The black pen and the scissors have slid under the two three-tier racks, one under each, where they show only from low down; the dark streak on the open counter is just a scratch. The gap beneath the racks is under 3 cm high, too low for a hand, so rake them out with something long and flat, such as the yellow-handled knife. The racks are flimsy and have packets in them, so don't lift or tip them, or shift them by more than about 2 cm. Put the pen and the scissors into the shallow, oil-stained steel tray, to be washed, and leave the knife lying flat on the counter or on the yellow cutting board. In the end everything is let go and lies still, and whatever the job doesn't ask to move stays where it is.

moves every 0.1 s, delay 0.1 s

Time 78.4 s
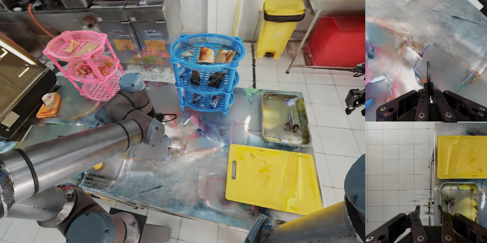C557 R639639339500600500403500523044 L448673353500600500413500451009

L523501493500504500492
L523501493500504500492
L523500493500504500492
L523500493500504500492
L524500493500504500492
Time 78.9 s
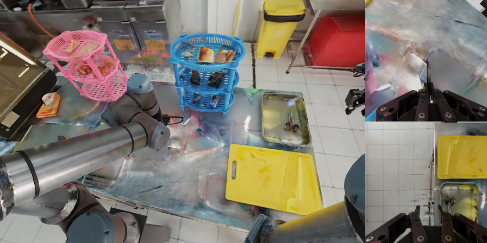C557 R639639339500600500403500523044 L455673350500600500411500455009

L524500493500505500492
L524500494500505500492
L523500494500504500492
L523500494500504500492
L523501494500504500492
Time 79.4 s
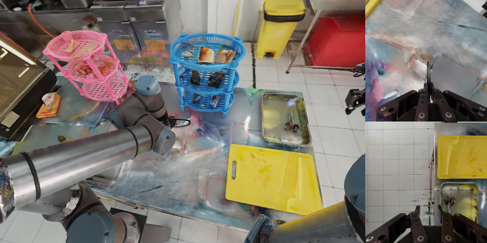C557 R639639339500600500403500523044 L462673348500600500409500459009

L524501494500504500492
L525501494500504500492
L525500494500505500492
L525500494500505500492
L525500494500505500492
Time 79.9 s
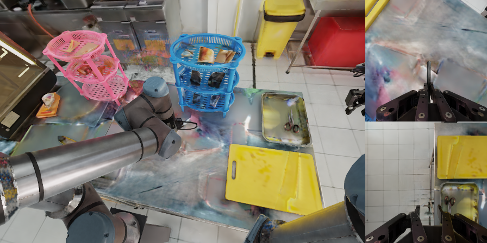C557 R639639339500600500403500523044 L469673346500600500407500463009

L523500494500504500492
L523500494500504500492
L523500494500504500492
L524500494500504500492
L525500494500504500492
